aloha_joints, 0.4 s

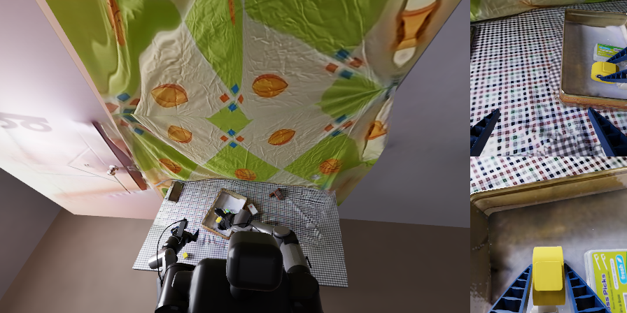R joints -65 -12 80 -56 126 -32 100, 424 139 32, 29 49 -82, 86 -51 0, 35. L joints 22 10 21 -121 -124 -54 -47, 337 312 125, 78 -21 -59, -24 -97 2, 101. Camera -62 17 1338, 63 4 -78, 7 -100 1
[0.385, 0.179, 0.361, -2.115, -2.166, -0.946, -0.821, 1.00, -1.128, -0.208, 1.390, -0.986, 2.191, -0.559, 1.745, 0.35]

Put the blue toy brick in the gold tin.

[0.385, 0.179, 0.361, -2.115, -2.166, -0.946, -0.821, 1.00, -1.133, -0.263, 1.385, -1.081, 2.210, -0.584, 1.781, 0.50]
